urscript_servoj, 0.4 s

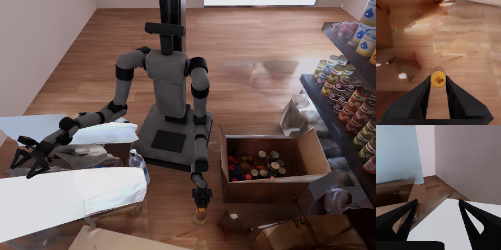R joints -11 9 22 -107 9 35 -4, 688 -400 598, 96 -24 -11, -25 -97 0, 89. L joints 13 3 11 -100 2 55 0, 504 287 192, 50 12 -86, 22 -98 -1, 31. Torso joints 150. Base. Camera 982 323 1347, -66 -15 -74, -22 97 0
servoj([-0.1977, 0.1613, 0.3878, -1.8640, 0.1524, 0.6065, -0.0705]) # right
rq_move(2) # right
servoj([0.2259, 0.0544, 0.1991, -1.7379, 0.0290, 0.9650, 0.0014]) # left
rq_move(167) # left
set_torso([0.150])
set_base([0.000, 0.000, 0.0000])

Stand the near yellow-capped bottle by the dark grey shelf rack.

servoj([0.2149, 0.0183, 0.2088, -1.6906, -0.0324, 0.9198, -0.0363]) # left
rq_move(255) # left
set_base([0.000, 0.000, 0.0002])
